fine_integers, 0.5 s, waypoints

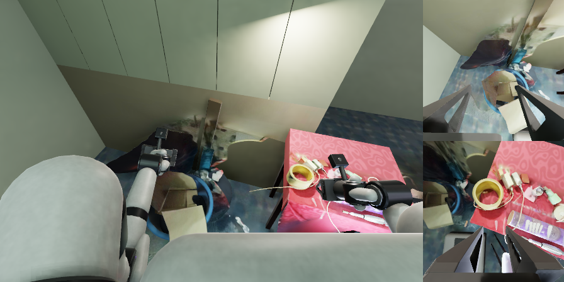R 410 -333 116, 56 2 -83, 4 -100 1, 44. L 589 280 93, 74 12 -66, -3 -98 -21, 89. Base. Camera 64 61 712, 69 0 -72, 0 -100 0
41034,-33312,11636,-30001,-593,-9110,4350,58850,27988,9309,-27054,1741,-11917,8887,0,0,0

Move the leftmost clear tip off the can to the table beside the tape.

done
